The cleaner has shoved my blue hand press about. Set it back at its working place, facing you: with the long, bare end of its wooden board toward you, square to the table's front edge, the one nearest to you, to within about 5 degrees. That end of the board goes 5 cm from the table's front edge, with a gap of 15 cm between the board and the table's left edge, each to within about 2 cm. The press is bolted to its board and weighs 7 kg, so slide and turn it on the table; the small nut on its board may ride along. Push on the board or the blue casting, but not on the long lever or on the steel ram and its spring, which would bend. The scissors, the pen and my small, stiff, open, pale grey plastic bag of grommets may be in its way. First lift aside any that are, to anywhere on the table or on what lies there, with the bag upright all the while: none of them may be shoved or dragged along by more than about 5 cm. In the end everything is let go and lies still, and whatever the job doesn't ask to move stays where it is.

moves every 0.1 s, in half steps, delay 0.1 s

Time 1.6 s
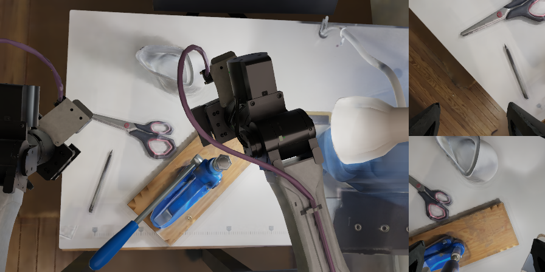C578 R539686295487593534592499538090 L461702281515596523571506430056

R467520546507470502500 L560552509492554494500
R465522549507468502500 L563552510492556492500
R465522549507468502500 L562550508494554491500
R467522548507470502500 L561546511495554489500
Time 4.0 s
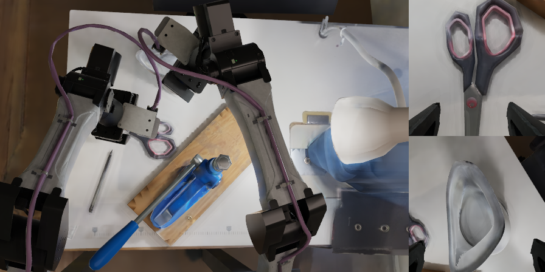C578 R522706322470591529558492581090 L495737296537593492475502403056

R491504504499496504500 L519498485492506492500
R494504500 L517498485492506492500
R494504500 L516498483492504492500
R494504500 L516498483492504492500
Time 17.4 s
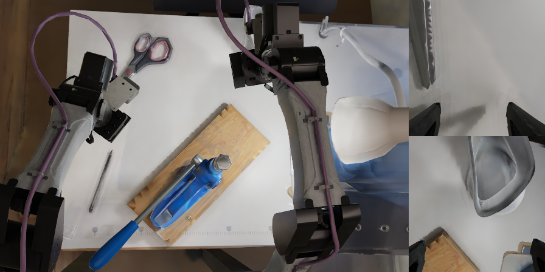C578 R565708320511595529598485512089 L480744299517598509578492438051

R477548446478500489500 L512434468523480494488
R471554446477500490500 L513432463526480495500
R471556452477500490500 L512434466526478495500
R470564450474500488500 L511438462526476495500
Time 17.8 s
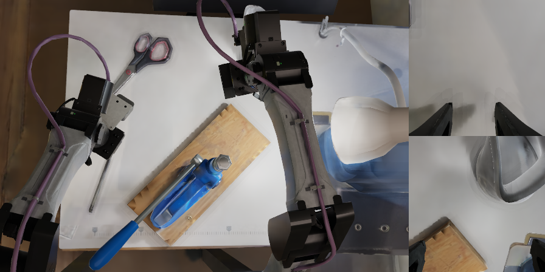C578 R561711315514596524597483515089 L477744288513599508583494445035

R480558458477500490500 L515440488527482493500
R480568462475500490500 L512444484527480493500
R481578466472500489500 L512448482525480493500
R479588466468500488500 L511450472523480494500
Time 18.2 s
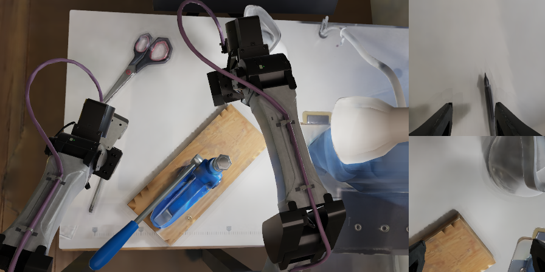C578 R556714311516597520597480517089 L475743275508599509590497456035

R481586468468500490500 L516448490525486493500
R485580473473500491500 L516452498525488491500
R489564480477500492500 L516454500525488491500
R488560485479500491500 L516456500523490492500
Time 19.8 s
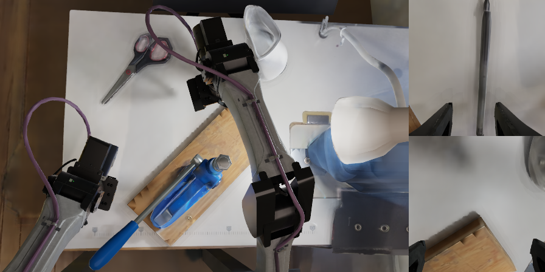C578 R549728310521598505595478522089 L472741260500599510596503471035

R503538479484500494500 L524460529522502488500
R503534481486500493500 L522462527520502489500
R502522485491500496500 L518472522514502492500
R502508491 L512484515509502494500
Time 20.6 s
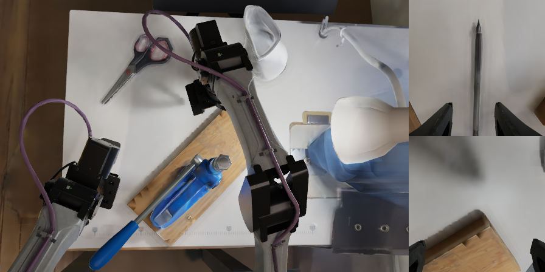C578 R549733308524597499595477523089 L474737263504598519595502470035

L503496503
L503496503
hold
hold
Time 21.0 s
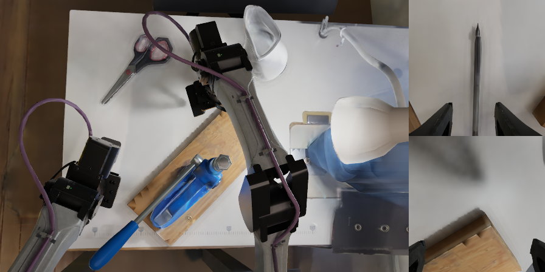C578 R549733307524597498595477523089 L474737263505598520595502470035

R499496502
R499496502
R499496502 L499512498
R499496502 L499522496
R499496502 L497544497
R499496502 L496566491
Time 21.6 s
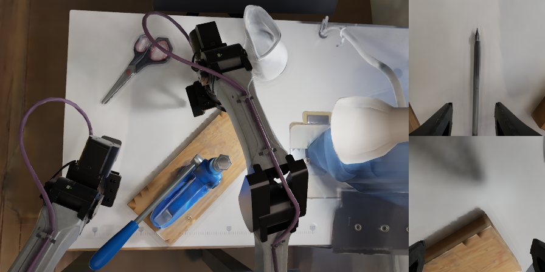C578 R549733307524597497595477523089 L475736265505597522595501470035

R499496502 L492574486494502502500
R499496502 L493570487492502502500
R499496502 L496552493
R499496502 L497540495
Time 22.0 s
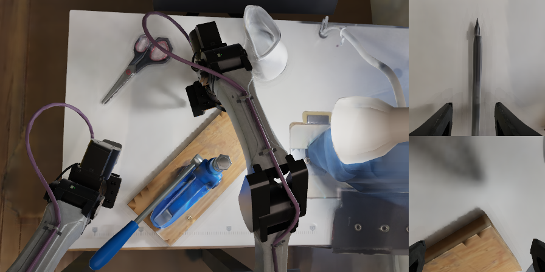C578 R549733307524597497595477523089 L474744263505598520595501470035

R499496502 L494532491
R499496502 L493528487
R499496502 L489526482493502504500
R499496502 L489526480493502504500
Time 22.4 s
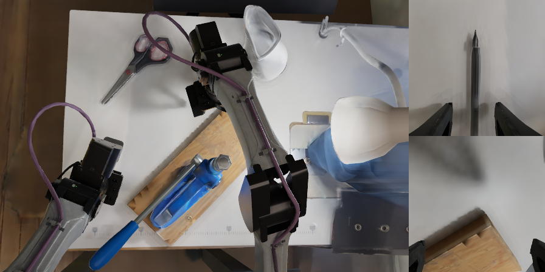C578 R549733307524597497595477523089 L475746265506597523595501470035

R499496502 L488526478491502504465
L488526478491500504465
L490520484493500504486
R499496502 L492518486495500503495
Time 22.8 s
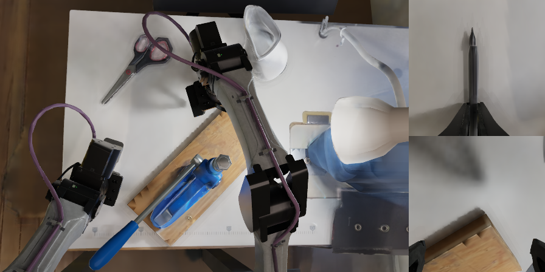C578 R549733307524597497595477523089 L475746265506597522595501469006

L492518486493500504495
L492518484493500504495
L492504484493500504495
L492488484493500504495
L492454486494500502495
L492418486494500502495
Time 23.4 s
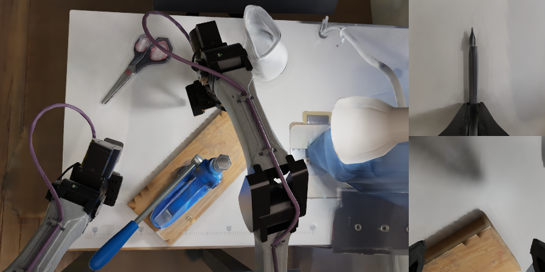C578 R549733307524597498595477523089 L475746264506597522595501469006

L496422493
L500442500
L497476495
L496490491
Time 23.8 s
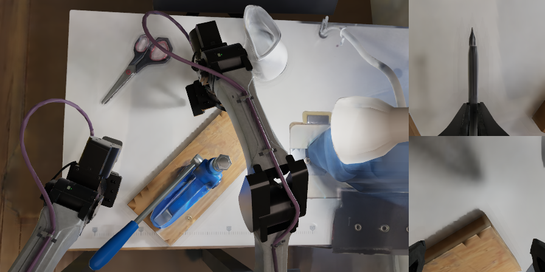C578 R549733308524597498595477523089 L475738264506598521595501469006

L499488498
L501486502
L501486504
L502486508
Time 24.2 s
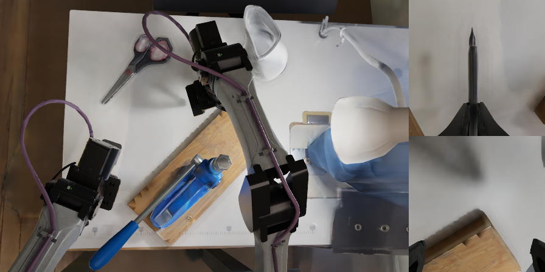C578 R549733308524597498595477523089 L474738262505598518595501468006

L502488508
L502492506
L499496504
hold
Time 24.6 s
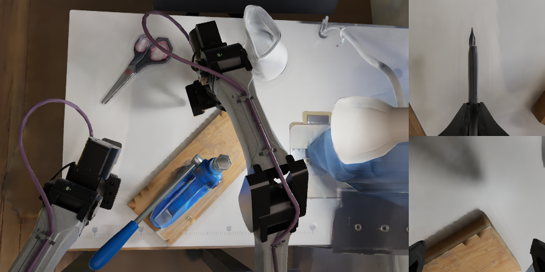C578 R549733308524597498595477523089 L474736263506598519595501468006

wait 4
L497502503500496500495
L493504506500492500495
L479510516500480500495
L469516525501470502495
L463524531501462502495
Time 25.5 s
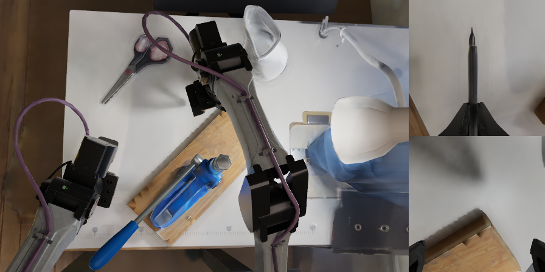C578 R549733307524597498595477523089 L472736264505598520596501473006

L463530531499460502495
L473526524499468502495
L478530520501474502495
L482532517501480504495
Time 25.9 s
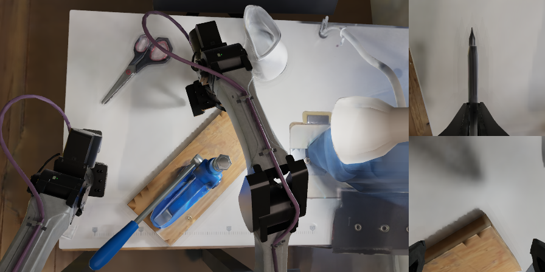C578 R549733307524597498595477523089 L468739267503598520599499488006

L481536515501482504495
L483534507499486504495
L488534501497490505495
L488536495497492505495
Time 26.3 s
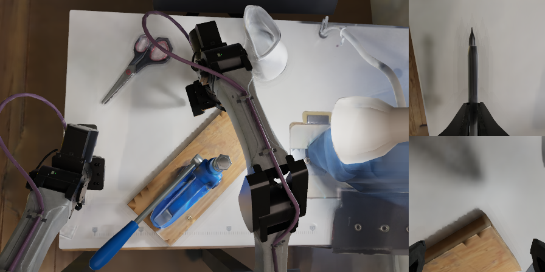C578 R549733307524597498595477523089 L467741270503598522600498494006

L487542491495492505495
L486542487495492505495
L486540487495494505495
L488536487495494505495
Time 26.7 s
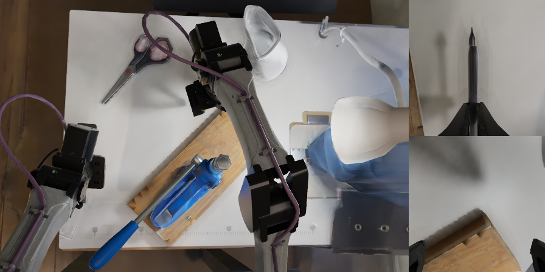C578 R549733307524597498595477523089 L467743270503597522600498495006

L488534487493494506495
L488530487493494506495
L488528485493494506495
L488526487495494505495
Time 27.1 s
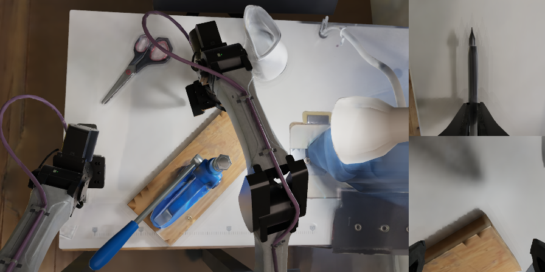C578 R549733307524597498595477523089 L467745271503597522600498496006

L488526485493494506495
L487526483493496506495
L490522484493496506495
L491512490497498505495
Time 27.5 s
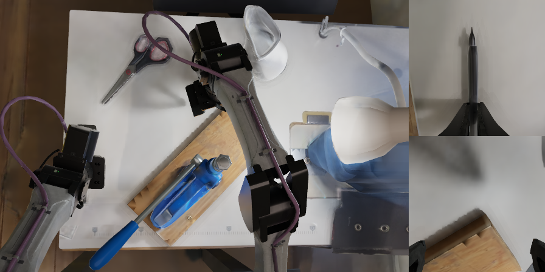C578 R549733307524597498595477523089 L466746270502598522600499497006

L493512489495498505495
L493512489495498505495
L493510489497498505495
L493510489495498505495
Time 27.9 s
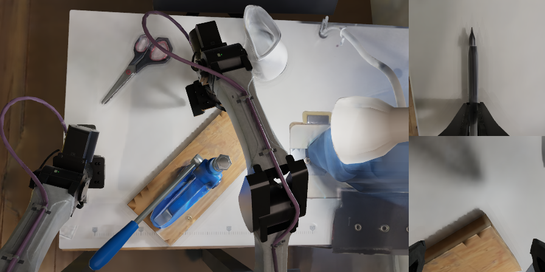C578 R549733307524597498595477523089 L466746270502598522600499498006

L493510489
L493510489
L495510489
L495510489
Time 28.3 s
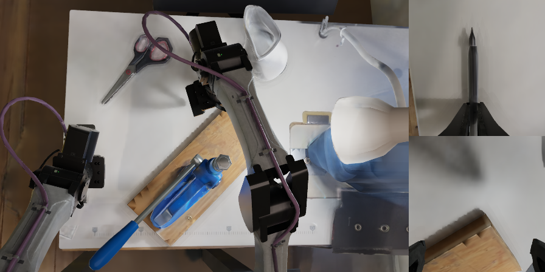C578 R549733307524597498595477523089 L466746270501597522600499498006

L495510489495502503495
L495510489495502503530
L495510489495502503530
L497508488497502503521
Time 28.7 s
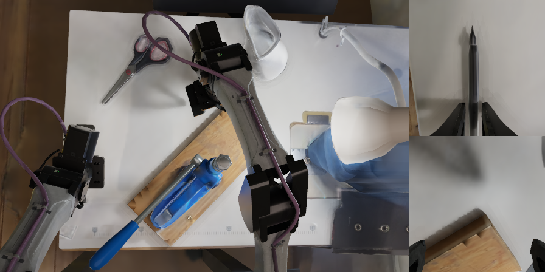C578 R549733307524597498595477523089 L466747270501598522600500499023

L500500500500500500500
hold
hold
hold
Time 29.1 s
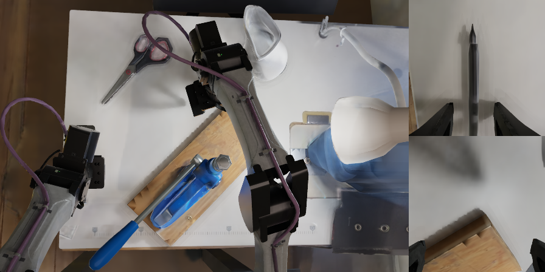C578 R549733307524597498595477523089 L466747270500598522600500499034

R500502500 L500488500
R499504498 L500476500
R498506499499500504500 L500448500
R498510499500502506500 L500422500
R498516499500502508500 L510394508
R499522498500502508500 L521376517511502495500
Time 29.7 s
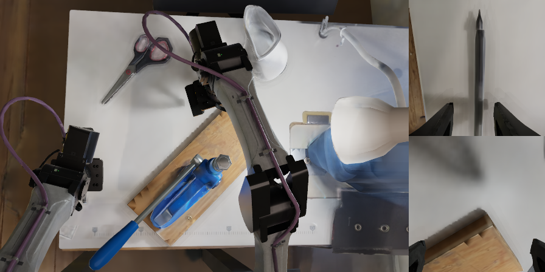C578 R548733307523597498595479523089 L465744268498598517600502499034

R501526498498504509500 L535376514513504493500
R500528500498504509500 L542384503510506491500
R500524500498502507500 L541408499506506492500
R504528499498502507460 L543408499508506492500
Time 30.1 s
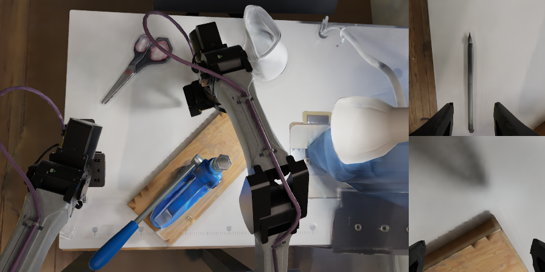C578 R546734307519598498596482523089 L468730270499598521600501499034

R508532498497504505460 L547402498510506491500
R510534497495504505460 L556388500511506489500
R510528497497504505460 L544402503513506488500
R508530498497504505460 L543402499514504490500
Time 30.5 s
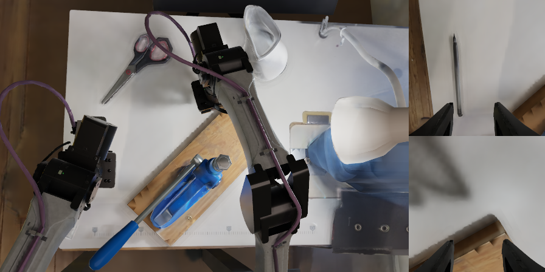C578 R546736307516599498596484522031 L474720270501597522600500496034

R507534496495504505479 L545404490512506491500
R507534496495504505500 L554394492514508490500
R508538498495504505500 L557388489515508488466
R509542496495504505500 L554388484515506488466
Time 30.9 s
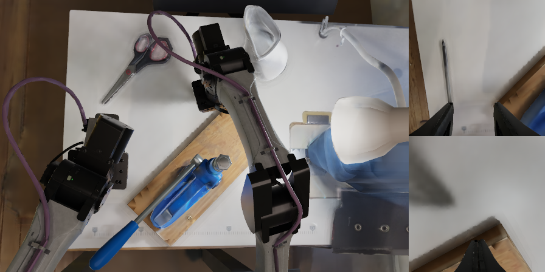C578 R546737308514599498597487521000 L480710270503597525600499493024

R507544494495504505500 L556388477516506490486
R509540494495502505500 L540410479514504490500
R507538496495502505500 L540414473514504490500
R507538496495504505500 L541414466514504490500
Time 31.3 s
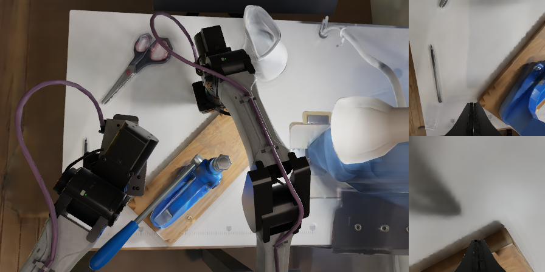C578 R546739307512599498597489520000 L488699268506595529599497490000

R507540496495504505500 L551404466518506489500
R508540492495502503500 L559402457519508487500
R508540492495502503500 L555410450520506489500
R509538494494502502500 L554416444520506489500
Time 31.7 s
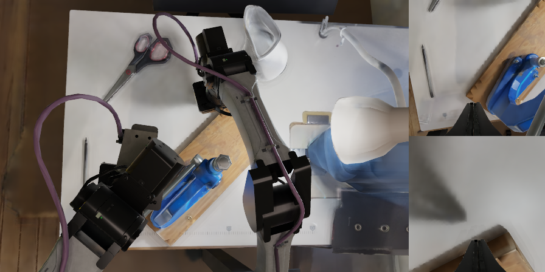C578 R546741307510600498598491520000 L497691263508594534599497485000

R509532496494502502500 L535430460516502490500
R509530496494502502500 L534440456516502490500
R509530496494502502500 L536448447518502491500
R511530495494502502500 L542450441518504491500
